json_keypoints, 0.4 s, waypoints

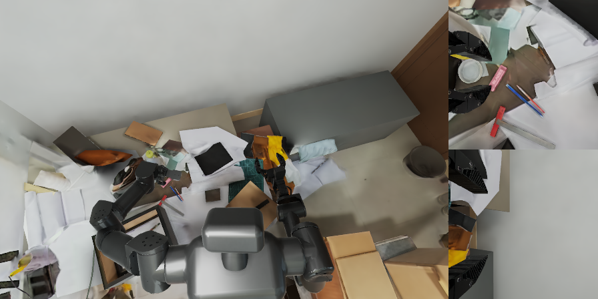R 490 -229 246, 96 15 -24, 16 -99 3, 105. L 441 359 102, 10 2 -99, -96 26 -10, 46. Camera 28 21 1394, 41 -2 -91, -6 -100 -1
{"right": {"points": [374.9, -246.8, 274.7, 479.9, -167.2, 243.8, 500.0, -290.7, 247.3]}, "left": {"points": [428.0, 355.8, 221.5, 408.7, 367.2, 99.0, 472.5, 350.0, 105.3]}}

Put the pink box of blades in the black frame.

{"left": {"points": [426.3, 356.0, 194.4, 397.3, 388.7, 72.8, 478.1, 338.2, 77.4]}}
